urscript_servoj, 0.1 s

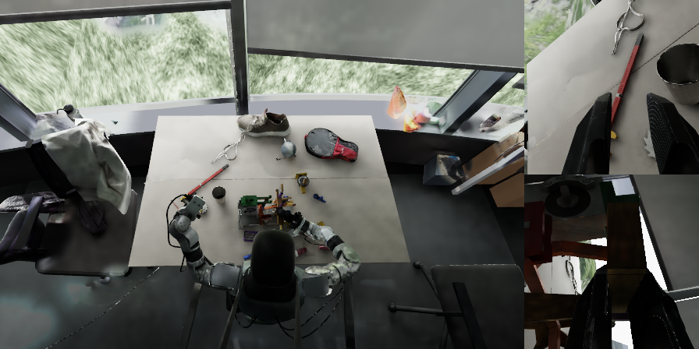R joints -41 -53 57 11 -43 -34 -39, 279 -25 121, 38 91 15, 2 -17 99, 11. L joints -16 31 42 -23 22 34 -71, 303 300 153, 89 -14 -43, -36 -81 -47, 24. Camera -92 37 1154, 46 1 -89, 7 -100 2
servoj([-0.7115, -0.9227, 0.9942, 0.1954, -0.7434, -0.5934, -0.6808]) # right
rq_move(221) # right
servoj([-0.2805, 0.5442, 0.7308, -0.4040, 0.3906, 0.5896, -1.2345]) # left
rq_move(181) # left

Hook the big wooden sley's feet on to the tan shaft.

servoj([-0.7070, -0.9016, 0.9927, 0.1842, -0.7297, -0.5818, -0.6757]) # right
rq_move(255) # right
rq_move(180) # left
